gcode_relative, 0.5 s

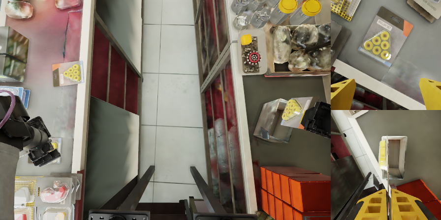R 347 -352 198, 16 -2 -99, -34 -94 -3, 2. L 273 406 100, -13 33 -93, 85 52 6, 83. Camera 306 -2 697, 13 4 -99, 1 -100 -4

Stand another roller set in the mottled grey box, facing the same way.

T1 G91 G1 X0.5 Y0.4 Z-0.4 A0.0 B0.0 C0.0 S0.0
T2 G91 G1 X-2.7 Y-2.1 Z-5.2 A-0.7 B0.4 C0.3 S83.1
